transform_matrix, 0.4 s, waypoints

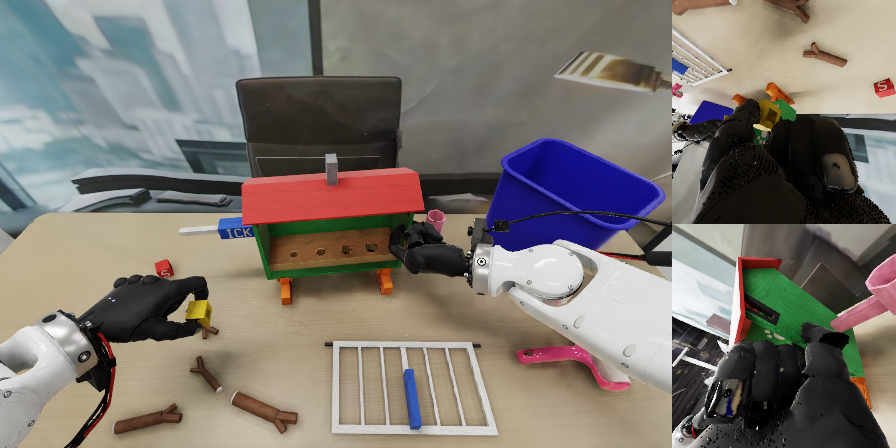R 586 -139 159, 96 11 -25, 12 -99 0, 5, tips -12 -145 197, -11 -152 190, -21 -125 110, -6 -125 109, 8 -117 98. L 404 212 157, 9 -69 -72, 100 9 3, 26, tips -14 124 206, -4 159 198, -19 123 108, -9 124 94, 8 116 92. Camera 166 -8 612, 69 1 -72, 1 -100 0
right matrix: 0.253 0.116 0.960 0.586 0.028 -0.993 0.113 -0.139 0.967 -0.002 -0.255 0.159; gripper: 0.005; thumb: -0.012 -0.145 0.197; index: -0.011 -0.152 0.190; middle: -0.021 -0.125 0.110; ring: -0.006 -0.125 0.109; little: 0.008 -0.117 0.098
left matrix: -0.046 0.995 0.086 0.404 0.719 0.092 -0.689 0.212 -0.694 0.030 -0.720 0.157; gripper: 0.026; thumb: -0.014 0.124 0.206; index: -0.004 0.159 0.198; middle: -0.019 0.123 0.108; ring: -0.009 0.124 0.094; little: 0.008 0.116 0.092

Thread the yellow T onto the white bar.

right matrix: 0.255 0.116 0.960 0.586 0.029 -0.993 0.112 -0.139 0.967 -0.001 -0.256 0.159; gripper: 0.000; index: -0.011 -0.153 0.191
left matrix: -0.050 0.984 0.170 0.502 0.739 0.151 -0.657 0.295 -0.672 0.093 -0.735 0.165; gripper: 0.000
